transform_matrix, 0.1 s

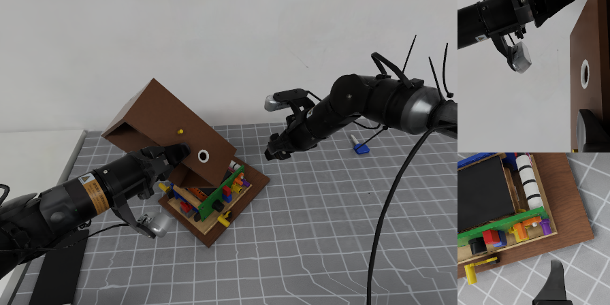R 384 -63 173, 28 39 -88, 51 -84 -21, 53. L 289 126 287, 70 -69 -19, 43 63 -65, 6. Camera 11 38 597, 66 2 -75, 0 -100 -3
right matrix: 0.815 0.506 0.281 0.384 0.385 -0.836 0.390 -0.063 0.432 -0.210 -0.877 0.173; gripper: 0.053
left matrix: -0.565 0.433 0.702 0.289 -0.370 0.627 -0.685 0.126 -0.737 -0.647 -0.194 0.287; gripper: 0.006

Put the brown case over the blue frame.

right matrix: 0.871 0.434 0.232 0.369 0.295 -0.839 0.458 -0.052 0.393 -0.330 -0.858 0.195; gripper: 0.054
left matrix: -0.517 0.580 0.630 0.264 -0.244 0.606 -0.757 0.110 -0.821 -0.545 -0.172 0.291; gripper: 0.000
